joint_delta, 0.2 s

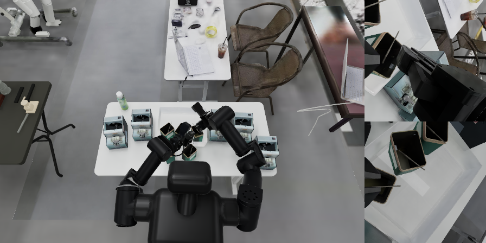R joints -52 -19 42 -89 -42 88 8, 541 -59 194, 30 31 -90, 70 -71 -1, 13. L joints -17 15 -31 -115 30 64 7, 487 -25 180, 62 -52 -59, -61 -79 4, 0. Camera -109 6 1426, 48 3 -88, 4 -100 -1

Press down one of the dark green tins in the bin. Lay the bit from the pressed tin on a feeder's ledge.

R413529598611520463569499 L437481444560523502539500
